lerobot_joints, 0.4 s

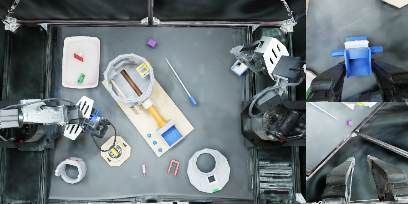R joints -37 -38 23 3 60 -103, 179 -220 350, 39 57 -72, 26 68 68, 24. L joints 7 -14 54 -3 45 35, 25 246 49, -4 -6 -100, -90 43 1, 39. Camera 7 6 846, 10 -2 -99, 0 -100 2
{"right_j1.pos": -37.4, "right_j2.pos": -37.7, "right_j3.pos": 22.9, "right_j4.pos": 3.2, "right_j5.pos": 60.5, "right_j6.pos": -102.6, "right_grip.pos": 39, "left_j1.pos": 7.4, "left_j2.pos": -13.5, "left_j3.pos": 53.7, "left_j4.pos": -3.3, "left_j5.pos": 45.2, "left_j6.pos": 34.7, "left_grip.pos": 64}

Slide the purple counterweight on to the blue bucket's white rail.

{"right_j1.pos": -37.4, "right_j2.pos": -37.7, "right_j3.pos": 22.9, "right_j4.pos": 3.2, "right_j5.pos": 60.5, "right_j6.pos": -102.6, "right_grip.pos": 41, "left_j1.pos": 7.8, "left_j2.pos": -11.7, "left_j3.pos": 54.7, "left_j4.pos": -4.1, "left_j5.pos": 42.3, "left_j6.pos": 40.9, "left_grip.pos": 0}
